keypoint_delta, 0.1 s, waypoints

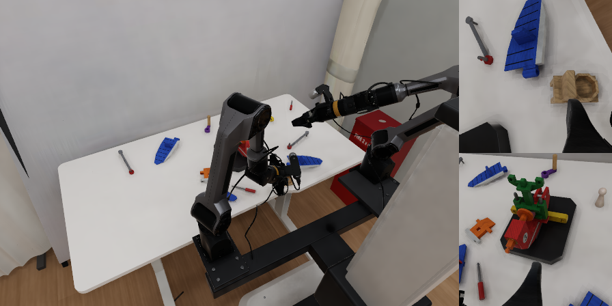R 259 594 820, -68 60 42, 63 19 76, 81. L 200 748 685, 51 65 56, 18 56 -81, 27. Camera 840, 0 68 73, 100 0 0

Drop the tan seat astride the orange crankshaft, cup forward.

R499499500504503503499500496 L499510503499497508497487512
